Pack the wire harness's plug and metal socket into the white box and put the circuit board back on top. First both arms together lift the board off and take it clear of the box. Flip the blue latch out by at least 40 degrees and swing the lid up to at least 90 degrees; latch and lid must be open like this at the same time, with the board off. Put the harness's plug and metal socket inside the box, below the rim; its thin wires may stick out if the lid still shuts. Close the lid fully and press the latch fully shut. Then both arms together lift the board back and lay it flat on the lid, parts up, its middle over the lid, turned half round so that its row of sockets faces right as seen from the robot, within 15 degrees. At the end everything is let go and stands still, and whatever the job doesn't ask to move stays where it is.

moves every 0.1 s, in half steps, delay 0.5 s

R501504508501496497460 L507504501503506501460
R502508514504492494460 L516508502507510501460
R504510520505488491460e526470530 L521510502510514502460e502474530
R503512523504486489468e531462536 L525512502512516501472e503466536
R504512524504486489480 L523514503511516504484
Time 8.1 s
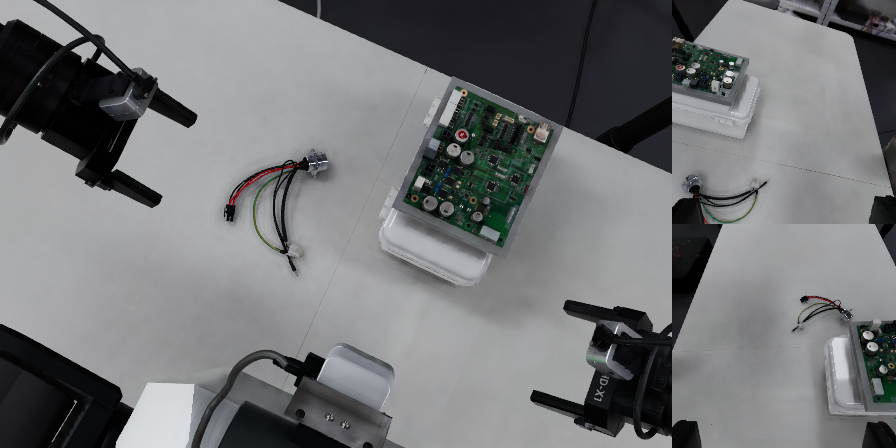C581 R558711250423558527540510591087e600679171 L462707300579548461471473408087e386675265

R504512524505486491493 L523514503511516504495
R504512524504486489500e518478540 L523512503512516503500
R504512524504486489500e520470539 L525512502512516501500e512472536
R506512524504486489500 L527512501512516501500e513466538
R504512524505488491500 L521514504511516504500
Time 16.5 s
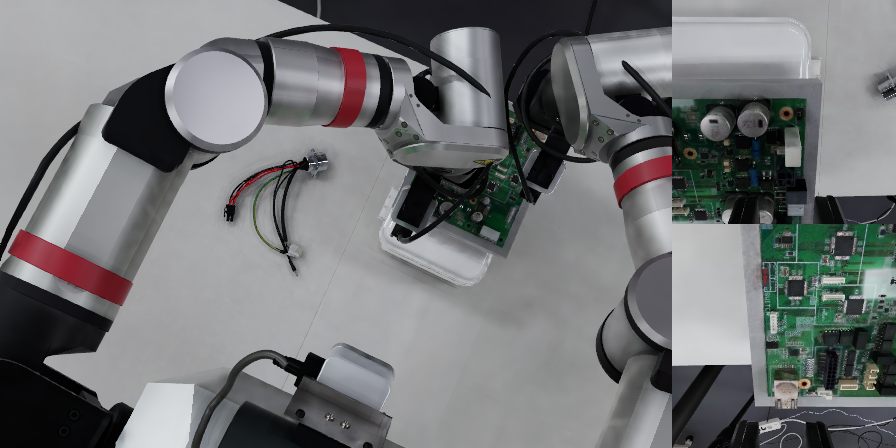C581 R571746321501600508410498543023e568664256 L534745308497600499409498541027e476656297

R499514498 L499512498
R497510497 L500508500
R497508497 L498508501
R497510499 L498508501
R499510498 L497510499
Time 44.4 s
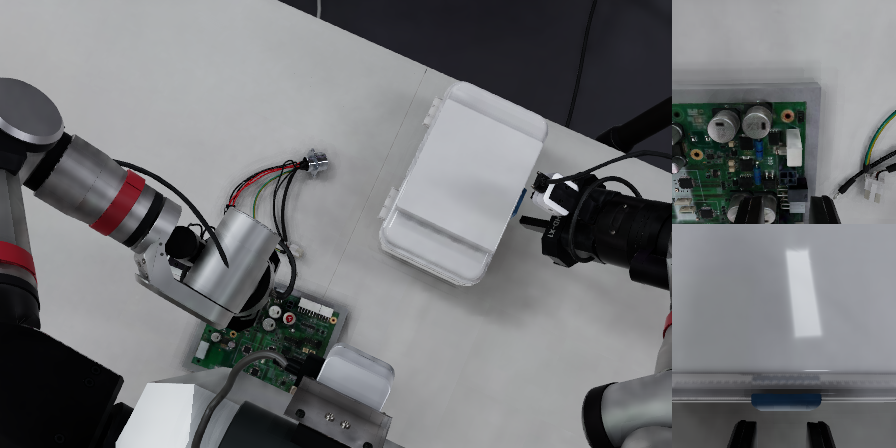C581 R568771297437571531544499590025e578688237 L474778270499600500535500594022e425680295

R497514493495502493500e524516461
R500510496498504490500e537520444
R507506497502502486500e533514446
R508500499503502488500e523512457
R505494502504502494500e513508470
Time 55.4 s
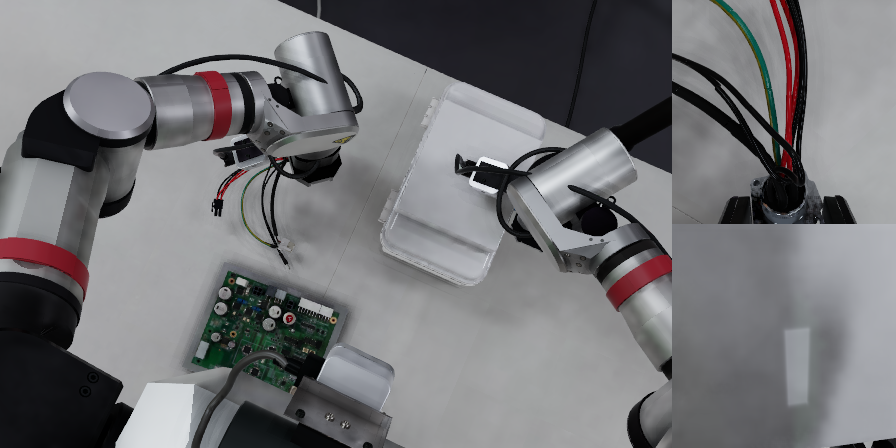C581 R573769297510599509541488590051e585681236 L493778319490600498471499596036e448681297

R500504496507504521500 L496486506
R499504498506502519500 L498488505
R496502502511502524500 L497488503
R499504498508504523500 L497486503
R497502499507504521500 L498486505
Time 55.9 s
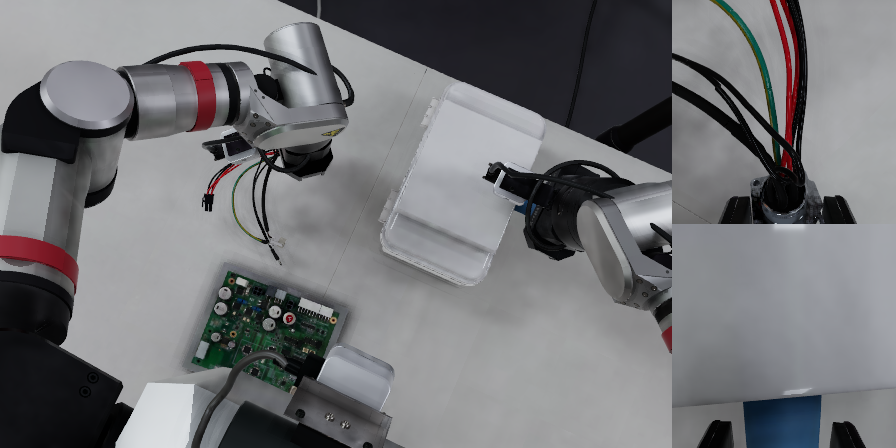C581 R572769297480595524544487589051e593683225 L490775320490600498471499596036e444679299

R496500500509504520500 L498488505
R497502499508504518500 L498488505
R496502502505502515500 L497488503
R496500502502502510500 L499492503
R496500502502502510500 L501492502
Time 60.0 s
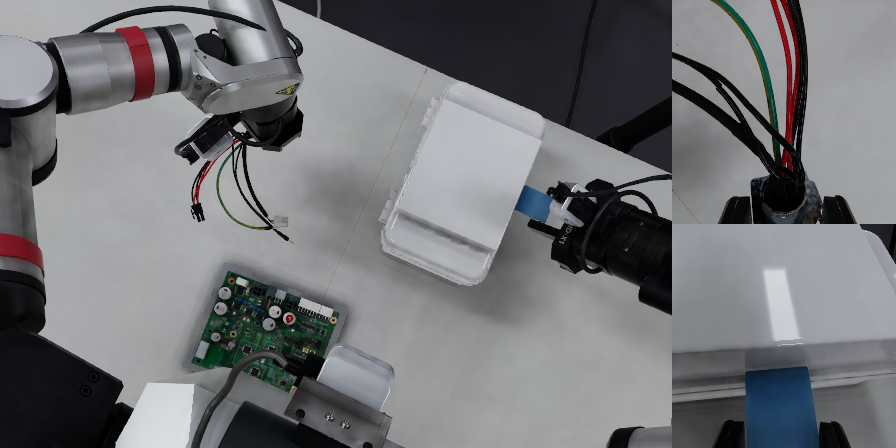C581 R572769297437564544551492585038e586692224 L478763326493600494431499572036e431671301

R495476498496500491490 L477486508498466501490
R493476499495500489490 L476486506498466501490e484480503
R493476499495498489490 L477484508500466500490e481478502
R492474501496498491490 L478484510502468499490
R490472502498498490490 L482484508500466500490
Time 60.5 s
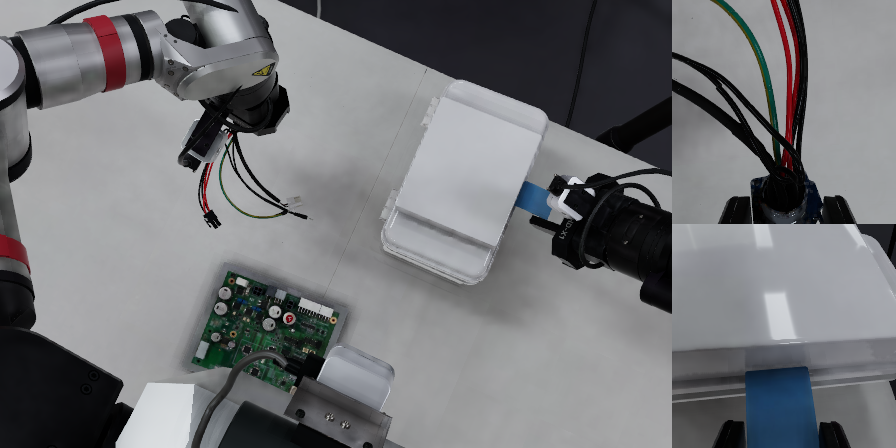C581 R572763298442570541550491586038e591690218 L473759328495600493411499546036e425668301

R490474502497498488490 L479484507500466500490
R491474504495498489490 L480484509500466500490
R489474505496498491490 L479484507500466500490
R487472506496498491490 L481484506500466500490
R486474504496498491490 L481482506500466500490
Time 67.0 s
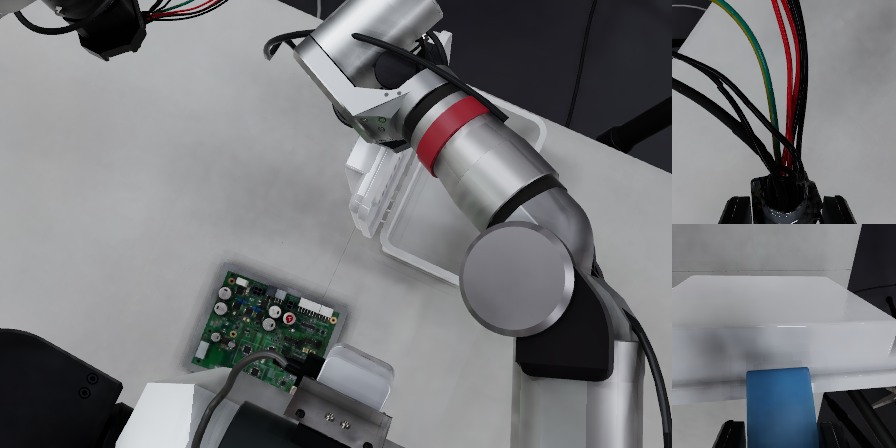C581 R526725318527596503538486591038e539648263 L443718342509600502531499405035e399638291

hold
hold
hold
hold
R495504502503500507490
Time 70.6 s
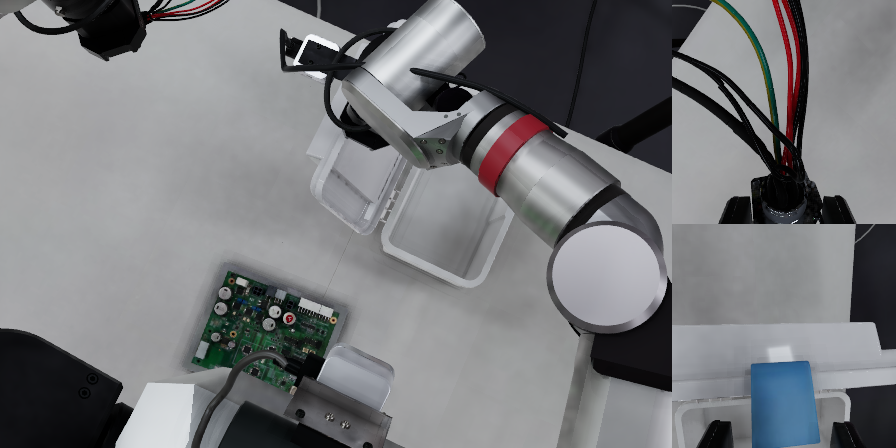C581 R515731322494598518543486589052e554649262 L443718342509600502531499405035e399638291

hold
hold
R507498497498500501500e506500499
R523500492495500504500e526506495
R546502486492500512500e553514487
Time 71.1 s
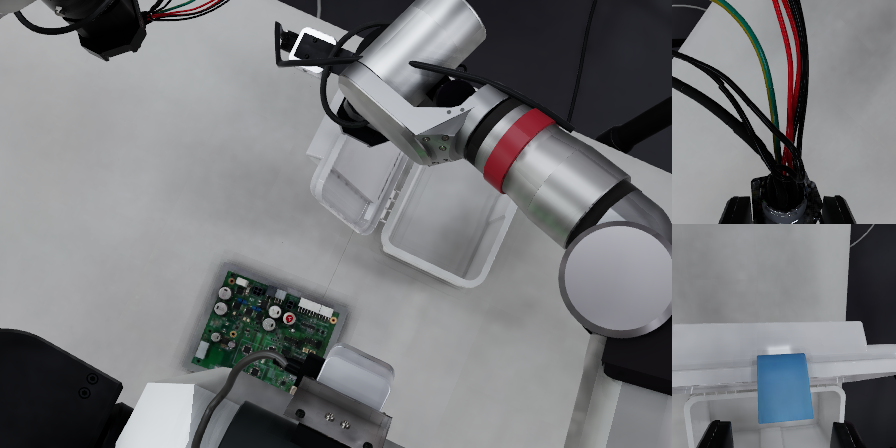C581 R514727322494598518543486589052e556647261 L443718342509600502531499405035e399638291

R568504476488500518500e577520477
R589502469489502520500e594522465
R604500463493502523500e604526449
R618496456494500522500e609526434
R630492447498500521500e605522421
R635488440501502517500e600514410
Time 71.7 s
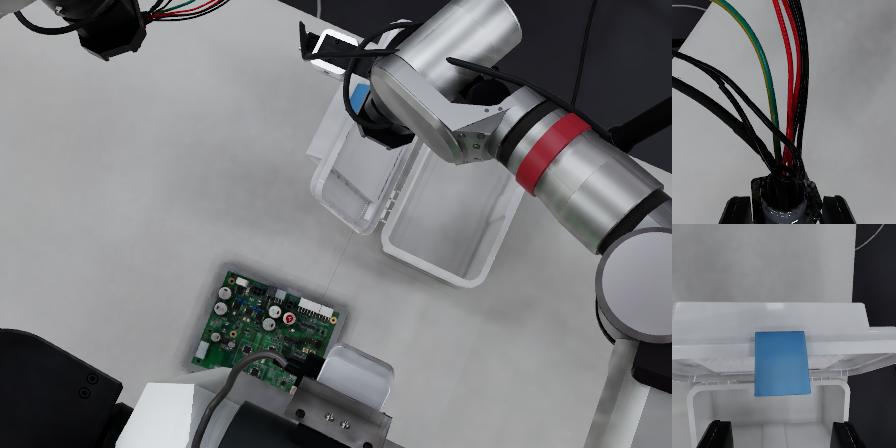C581 R523726319486598513543494590052e566649257 L443718342509600502531499405035e399638291

R636484436505500511500e589508404
R626480433507498506500e572500405
R612480433505498502500e557494411
R591480440504498500500e541490425
R567484453504498498500e529488441
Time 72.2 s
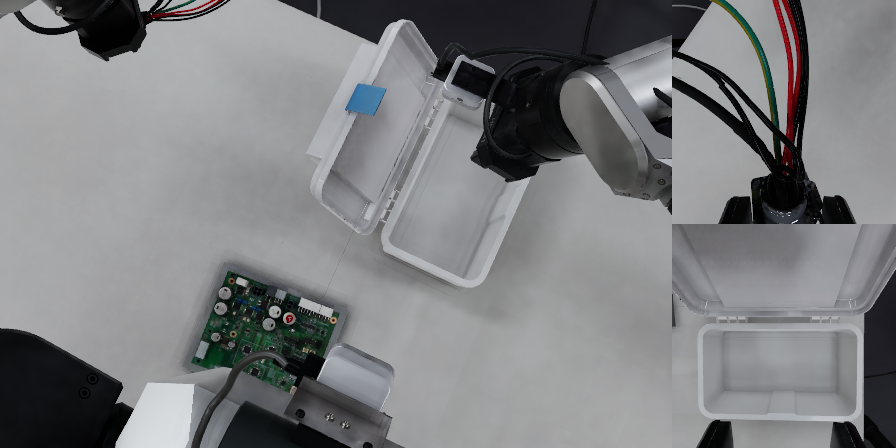C581 R555724307468594511543505590052e591653241 L443718342509600502531499405035e399638291

R537490470e515492465
R512496488e507498486
hold
hold
hold
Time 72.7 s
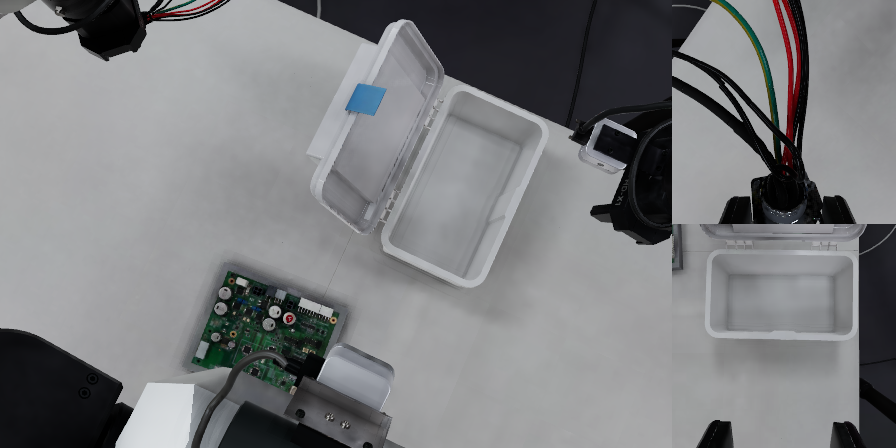C581 R582719292466593515541500591052e606653222 L443718342509600502531499405035e399638291

hold
L518504496e507506506
L569514487498504496490e525518522
L634520471497510493490e550530539
L681520450498514490490e577538551
L710512427500518489490e598538553
L717502406501522488490e613532548
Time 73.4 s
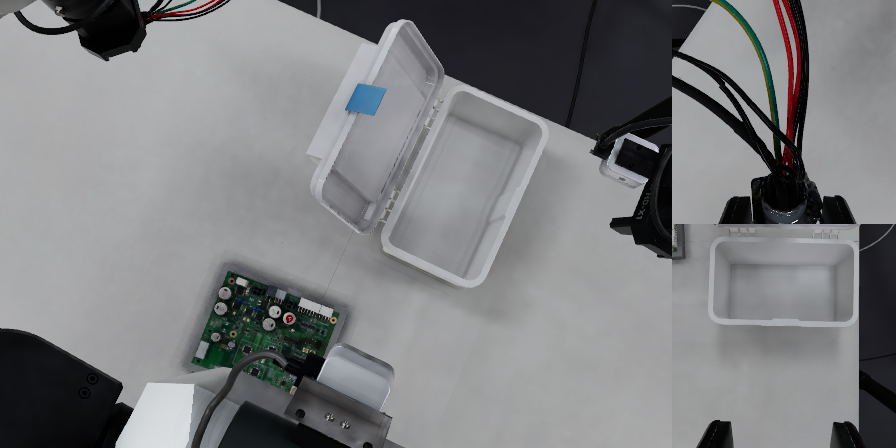C581 R583718291466593515541500591052e607652219 L443719342509600502531499405035e402639293

L700490394504522489490e617520538
L669484393507520490490e612512525
L625484407505518491490e589506513
L572490440502512495490e555502506
L527498477e522500501
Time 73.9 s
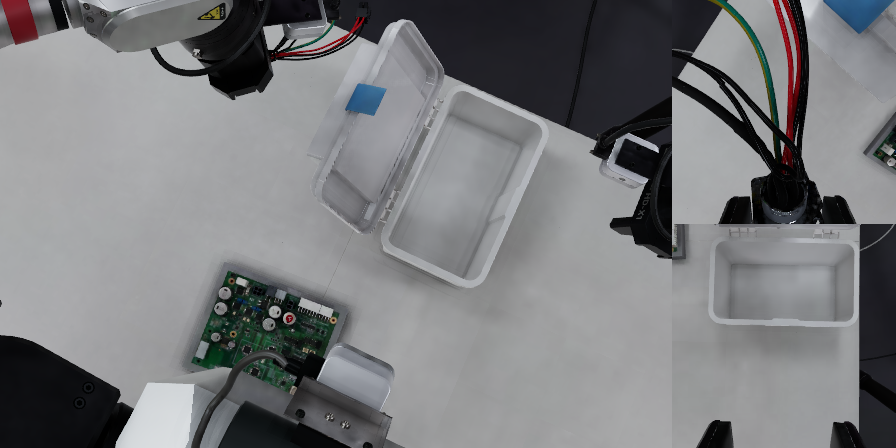C581 R583718291466593515541500591052e607652219 L489722327517598500520496402035e419646302

L505500496
hold
hold
hold
L506510499501498502490e511506500
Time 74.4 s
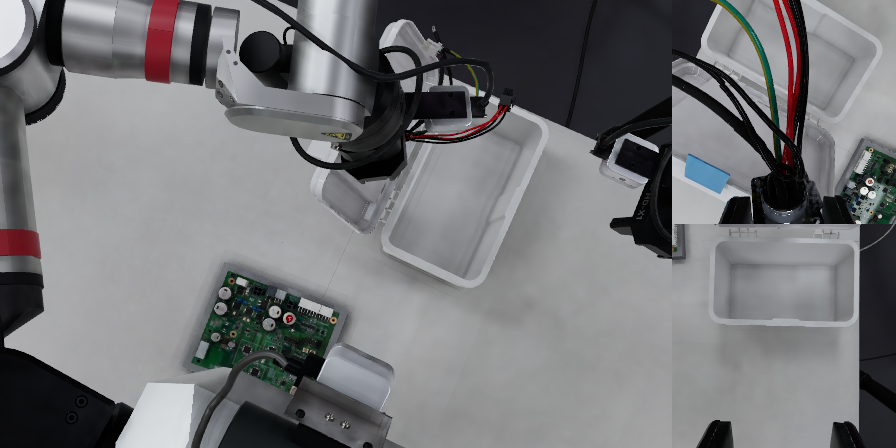C581 R583718291466593515541500591052e607652219 L516719309523597500509498400035e439649307

L522538501502492505490e535522500
L539572498504484509490e566542495
L550602489506480513490e588560487
L556618479509480516490e602568474
L556620469513482514490e607570459
L553610461516486512490e598566450
L548590459517488508490e585558445
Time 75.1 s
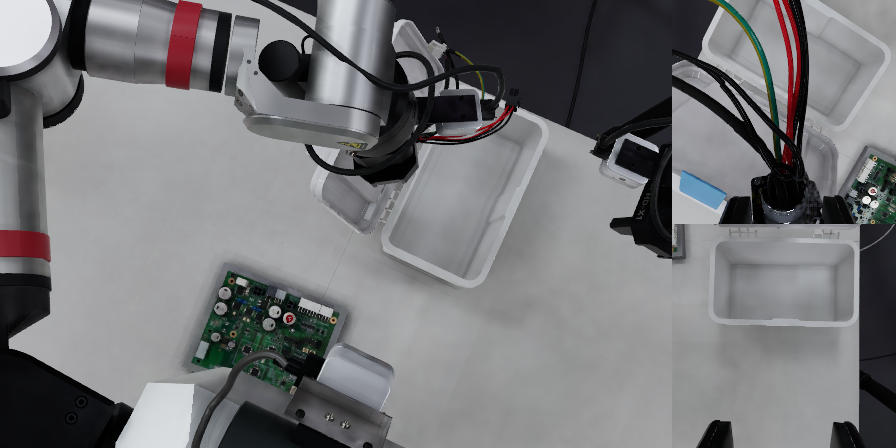C581 R583718291466593515541500591052e607652219 L521727309520598504515501401035e447653305

L536566462515492504490e564544452
L520540476511496504490e538526468
L509516490e518512486
hold
hold
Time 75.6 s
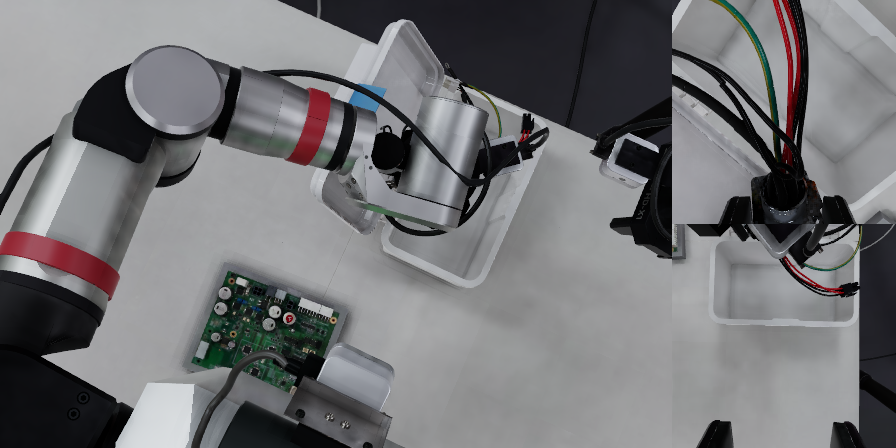C581 R583718291466593515541500591052e607652219 L535754302508598519531516406035e469668298

hold
hold
hold
hold
L502506495498500495490
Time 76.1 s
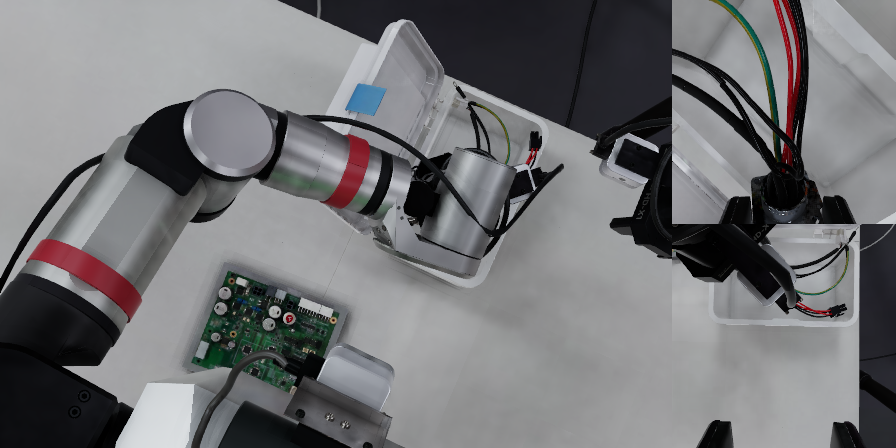C581 R583718291466593515541500591052e607652219 L538759299506597524532521408035e475673292

L502512490494500492490
L503518488493500490490
L505520487494500487490
L503522488494500487490
L500524491496500491490
L498524495495500493490
L497526499
L492524508501496502490
L490522507502494505490
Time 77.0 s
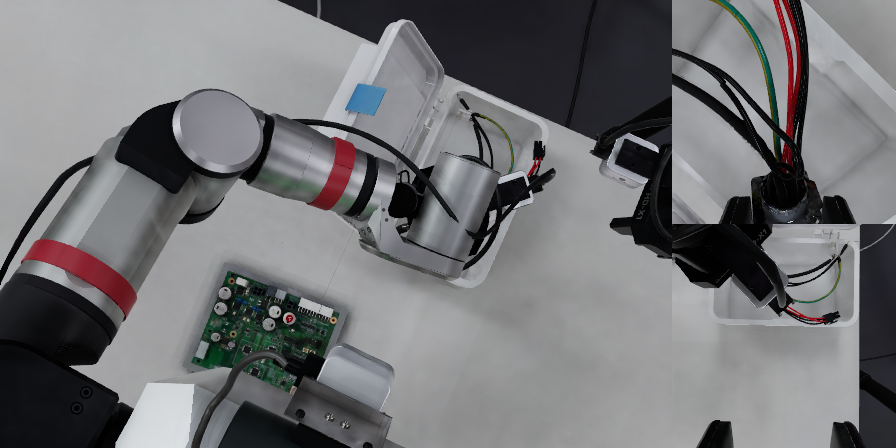C581 R583718291466593515541500591052e607652219 L539763296516597519533513407035e473676292

L487522506503494507490
L486522508504494509490
L492522506504496509490
L496524506504498509490
L497526503504500509490
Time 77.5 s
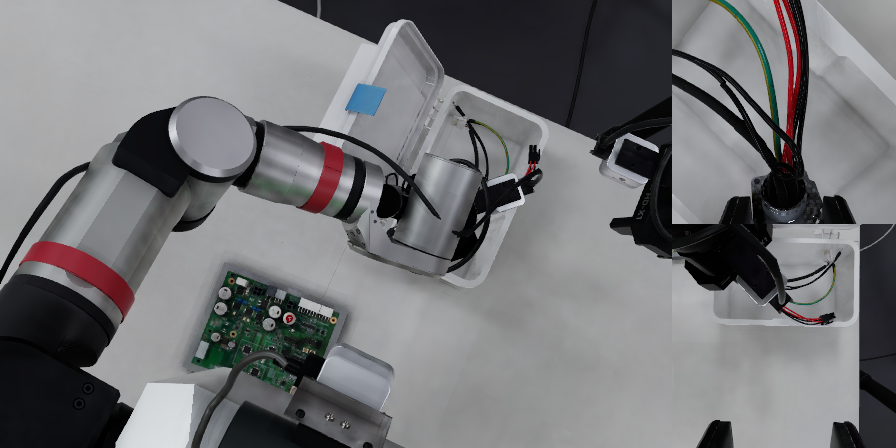C581 R583718291466593515541500591052e607652219 L538769297517597518536511407035e472679291

L499526503504500509490
L501526502502502505490
L502526504
L500528504501502502490
L501526502
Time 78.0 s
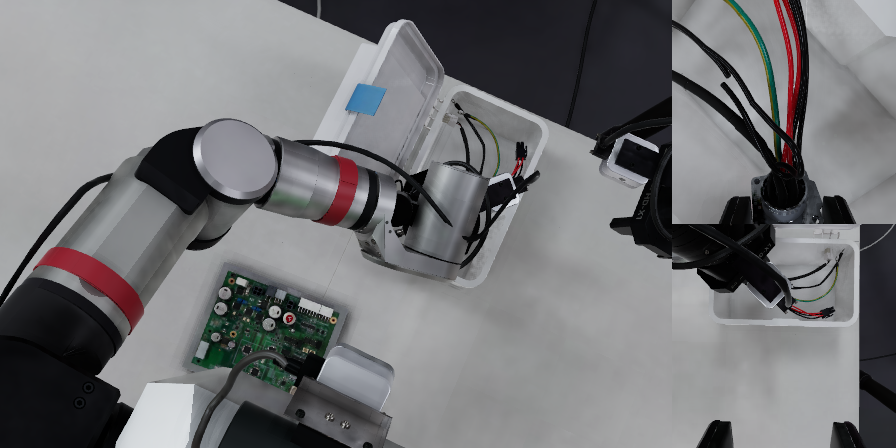C581 R583718291466593515541500591052e607652219 L537775298509597523537518409035e476682286

L502522499
L500520500
L499516498
L499514498
L500508500
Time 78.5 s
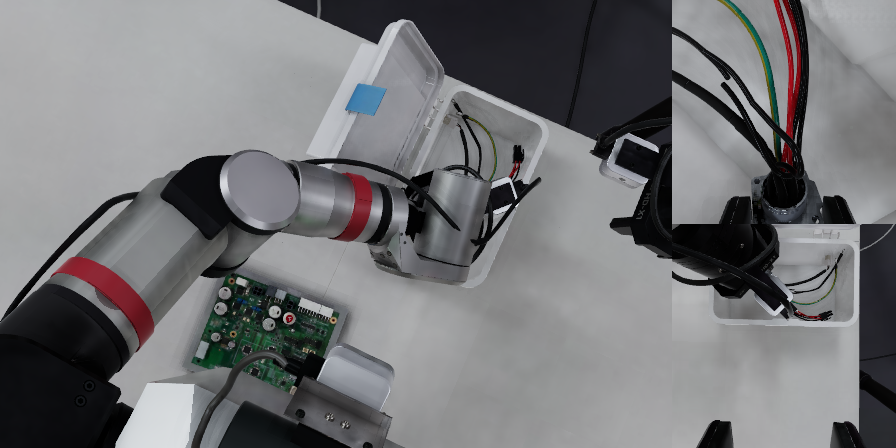C581 R583718291466593515541500591052e607652219 L537782299507597524535520409035e480685280

hold
L500502500500502500514
L499500498500502500512
L499500498500500500510
hold
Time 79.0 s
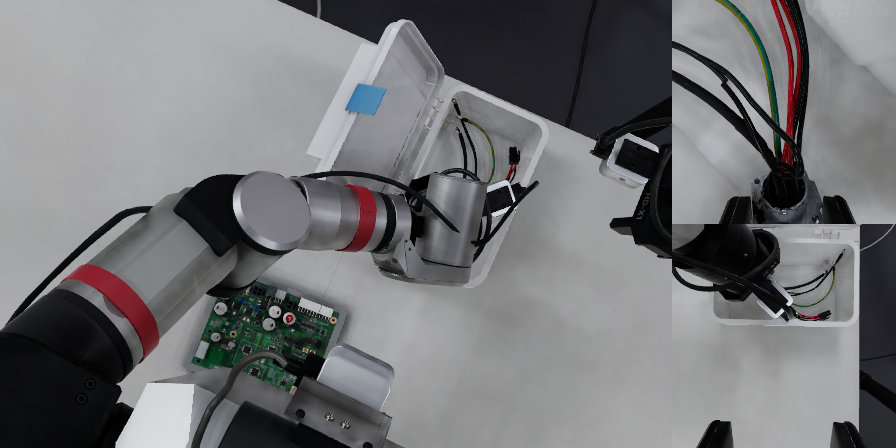C581 R583718291466593515541500591052e607652219 L538785299506597524535520409035e482687277

hold
hold
L500494500
L500488500
L501478502
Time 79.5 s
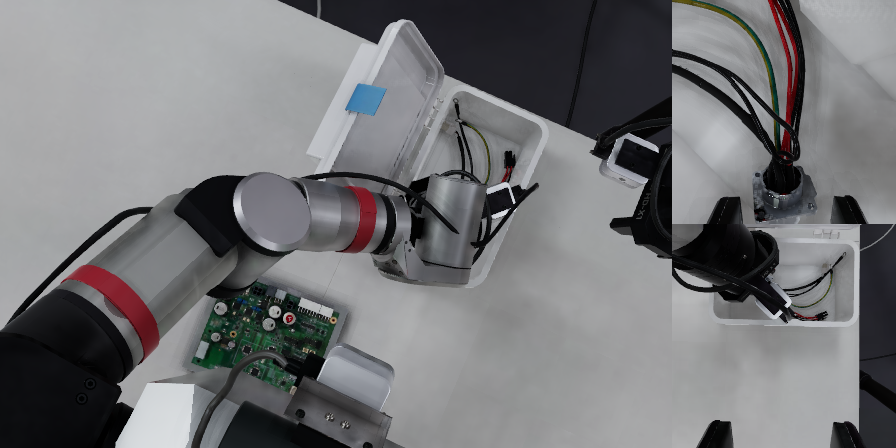C581 R583718291466593515541500591052e607652219 L538785299507597524535520408046e482687277

L501472502
L502470504
L502472504
L503472501
L503472501
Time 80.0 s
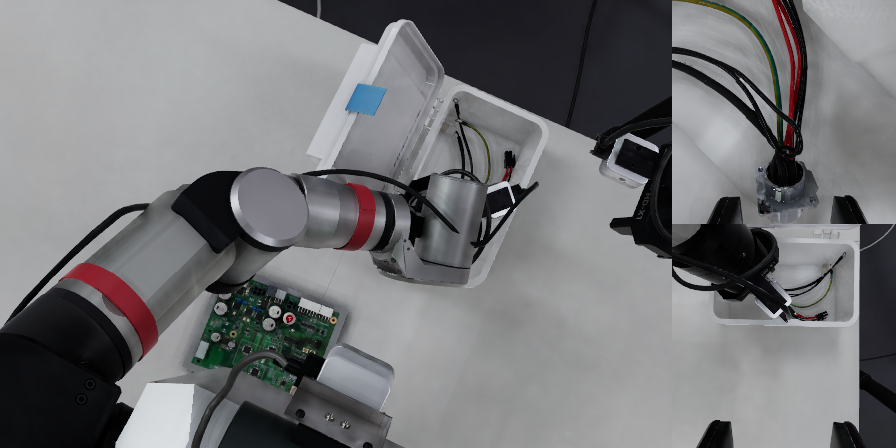C581 R583718291466593515541500591052e607652219 L537783299506597524535520408046e481686279

L503482501
L501494502
hold
hold
L506488493498502501500e504488505
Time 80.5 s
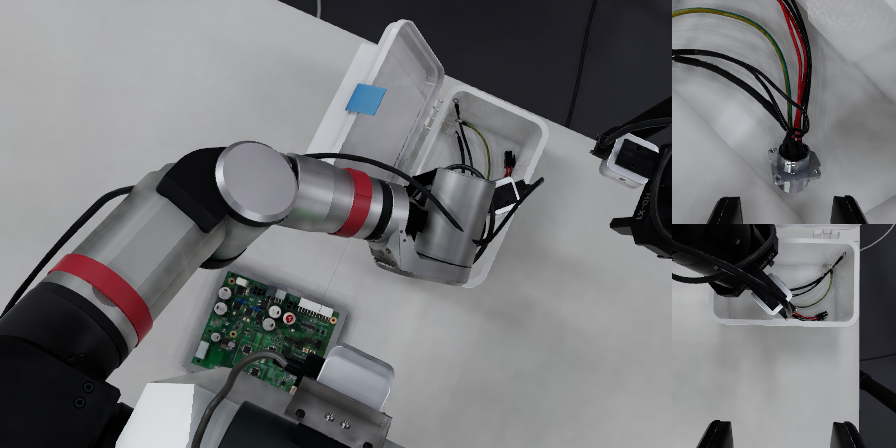C581 R583718291466593515541500591052e607652219 L537776299506597524534520408046e479683283

L514462476498510501500e512462517
L506436460498516505500e517430529
L476426456499518513500e519406533
L443430466503514521500e517398529
L427444482503508523500e513408520
L442464497503504516500e507438510
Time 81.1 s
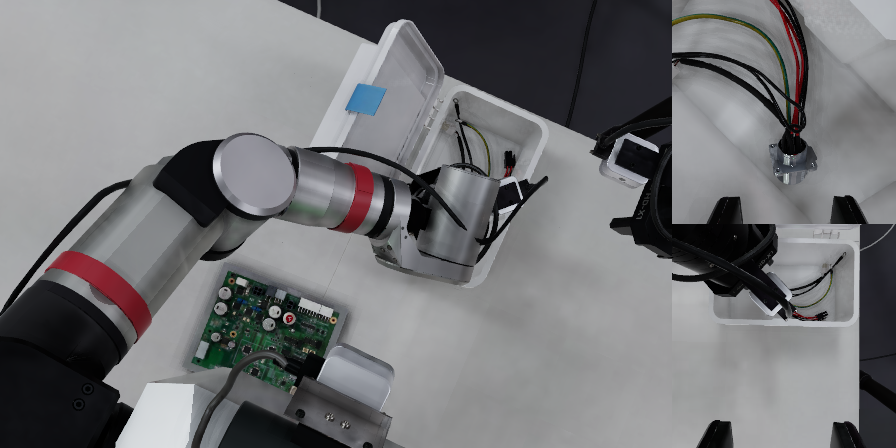C581 R583718291466593515541500591052e607652219 L539772296507597522532519407046e480677286

L475484502503502507500e502474504
L496496502
hold
hold
hold
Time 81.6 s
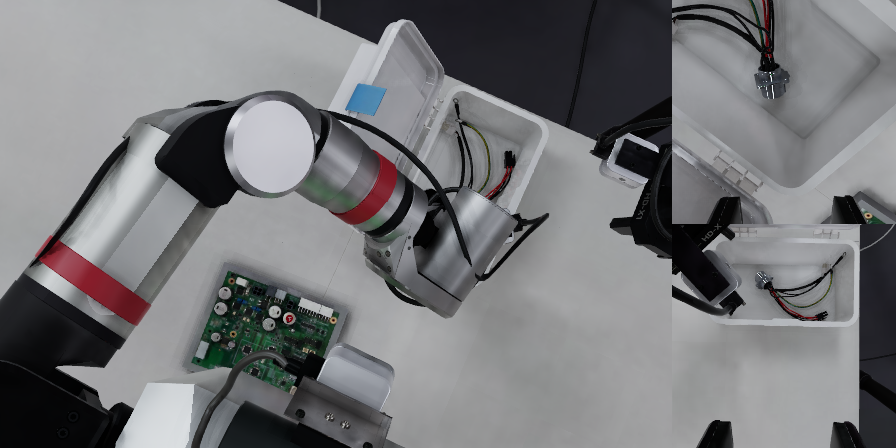C581 R583718291466593515541500591052e607652219 L526758288494597522520523405046e484659292

L499502494e498502501
L494508485496498500500e489510505
L483518471488498499500e479522512
L473524459484496498500e467534515
L468528448479492498500e457544517
L464530439474490496500e446554515
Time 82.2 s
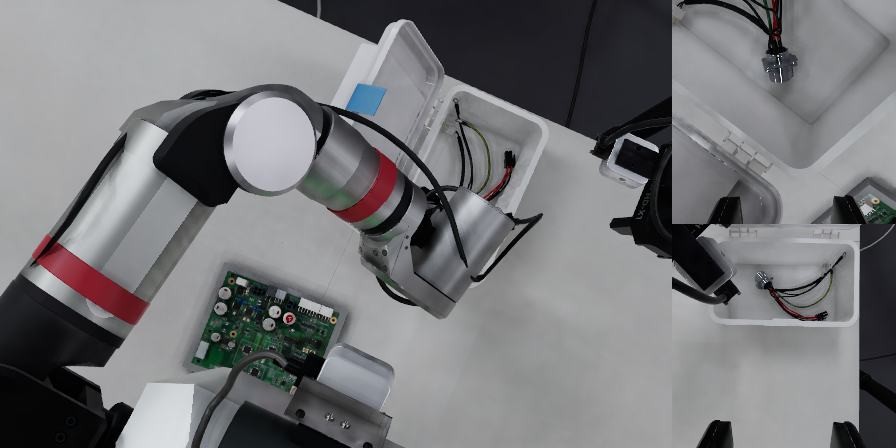C581 R583718291466593515541500591052e607652219 L526757289493597523520524405046e483658293

L461530436473488494500e434562514
L458526435473486494500e425566509
L456522436474482492500e416570502
L453518442476478491500e405570494
L450516450477476493500e397568484
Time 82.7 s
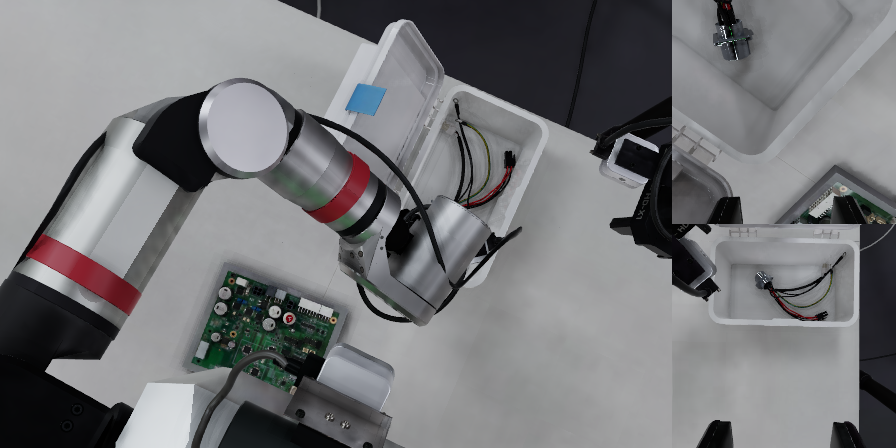C581 R583718291466593515541500591052e607652219 L520763277495600507524508403046e474666295

L445512461482474493500e393562475
L440508474486470493500e387554467
L434508483489468494500e383546458
L425508494494468496500e382534450
L415506500498468501500e385524444
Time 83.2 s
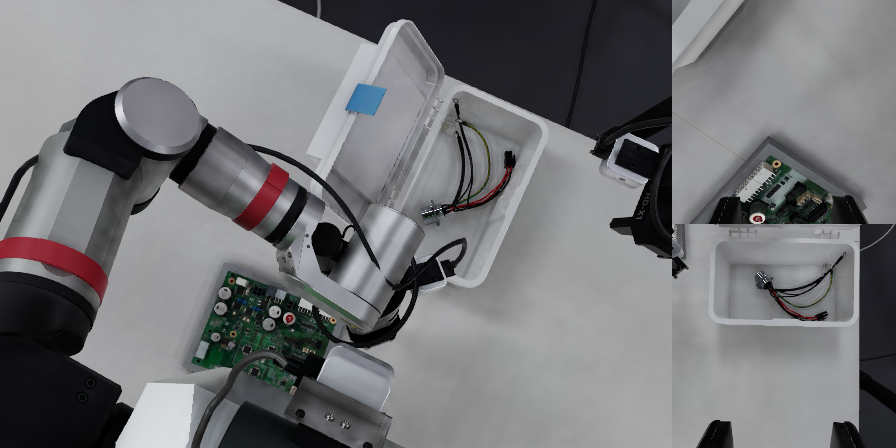C581 R583718291466593515541500591052e607652219 L509768262503599486539486409046e452683294

L408502506502468504500e391510441
L406500509504470505500e396498439
L403498512508474508500e405490439
L401494513509476511500e415482441
L404490510509480511500e425474448
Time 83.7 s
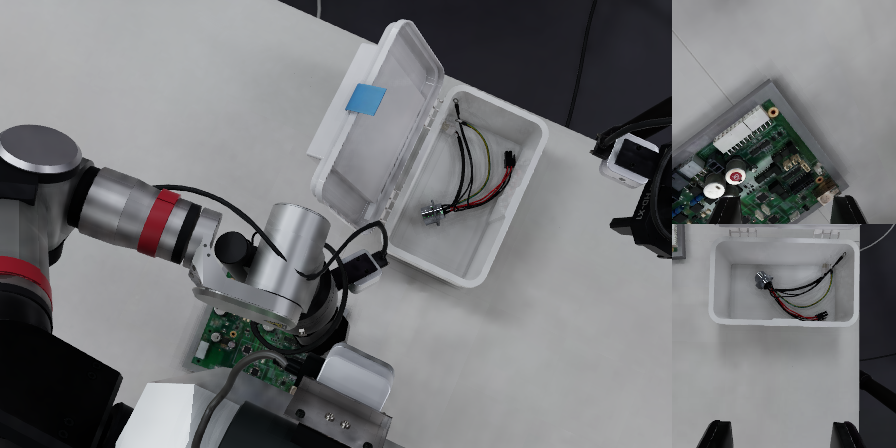C581 R583718291466593515541500591052e607652219 L491770259513597481562478424046e424693284

L410488509509484511500e433470453
L420488507509486511500e445470459
L433486506509488509500e457472467
L445488505508492508500e466474473
L460490503505494507500e477480482
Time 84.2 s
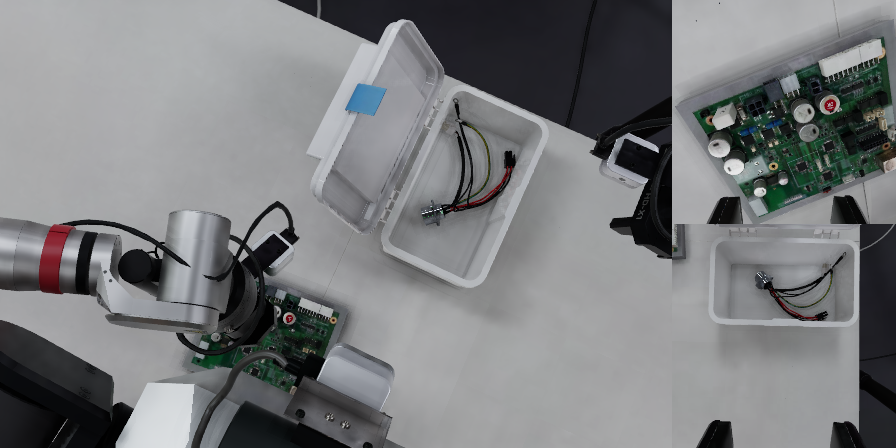C581 R583718291466593515541500591052e607652219 L467769263509599492578488439046e401691270

L476494500e487488490
L489496500e494494496
hold
hold
hold
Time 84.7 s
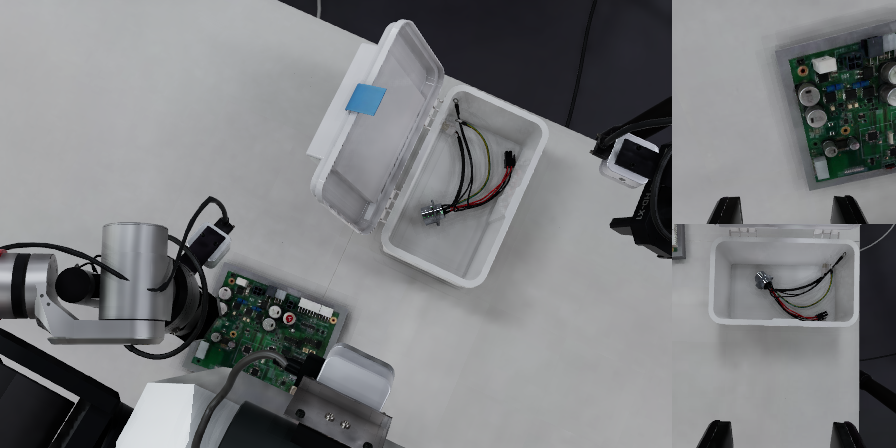C581 R583718291466593515541500591052e607652219 L451766265502600500584498446046e390685262

hold
R495502504e499502503
R479508518e492508521
R455516537496502500500e478514545
R432522554493504499500e463518569
R412524563490502498500e447518587
R397524568491500495500e429514597
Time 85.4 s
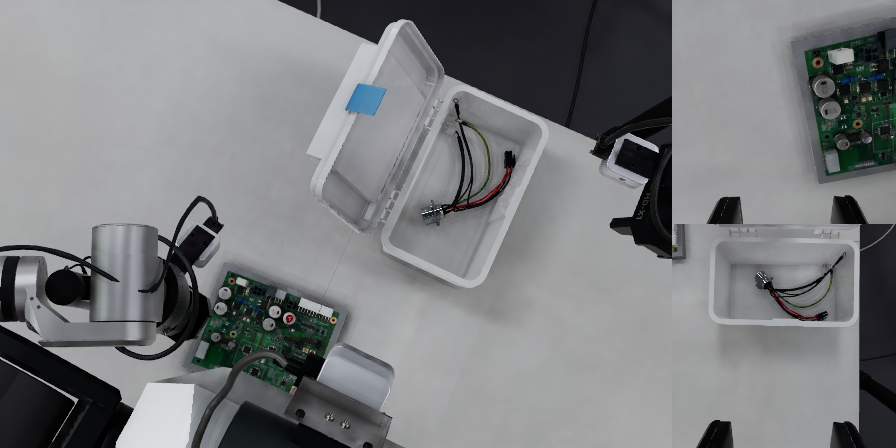C581 R583719291466593515541500591052e606653221 L449765265501600500585499447046e388684261

R382522570491500489500e413508600
R373518565491500484500e395502599
R370512557495498478500e384494589
R375506549498498475500e376488575
R382500539501498473500e373484558
